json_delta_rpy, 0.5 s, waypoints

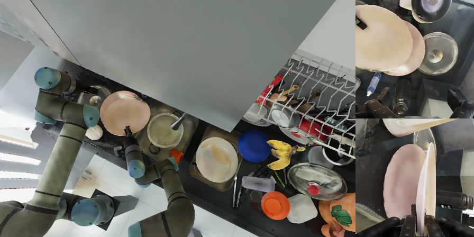R 444 358 106, 59 60 -54, 42 35 84, 7. L 493 553 336, 29 6 -96, -21 98 0, 87. Camera 261 -32 1358, 27 13 -95, 43 -90 0

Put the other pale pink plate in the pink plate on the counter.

{"right": {"position": {"x": 26.8, "y": 59.8, "z": -15.4}, "rotation": {"roll": -0.1, "pitch": 0.1, "yaw": -0.1}, "grip": 0.00}, "left": {"position": {"x": 0.1, "y": 0.0, "z": 0.0}, "grip": 0.99}}
